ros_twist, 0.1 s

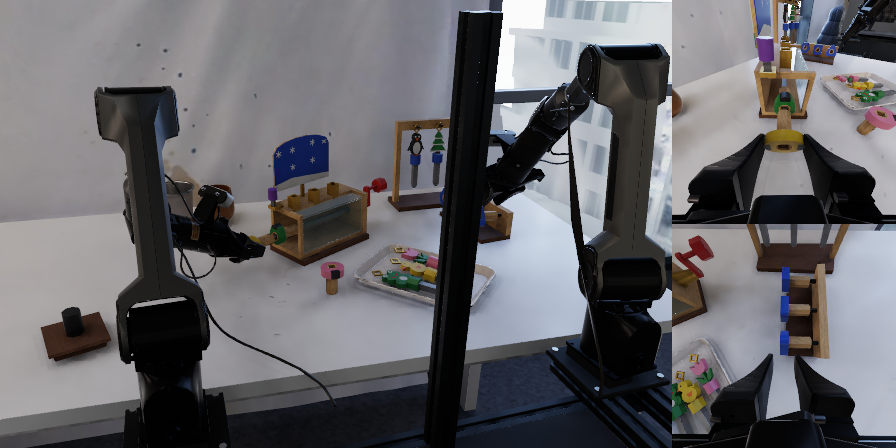R 433 -332 109, 49 16 -85, 15 -98 -10, 26. L 419 174 57, 45 -76 -46, -86 -52 1, 49. Camera -578 232 528, 90 -20 -40, -22 -98 0

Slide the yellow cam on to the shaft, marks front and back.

right_twist: {linear: {x: 0.000, y: 0.000, z: 0.000}, angular: {x: 0.00, y: 0.00, z: 0.00}}
right_gripper: {position: 0.027}
left_twist: {linear: {x: 0.004, y: -0.006, z: -0.002}, angular: {x: 0.02, y: -0.02, z: -0.01}}
left_gripper: {position: 0.006}
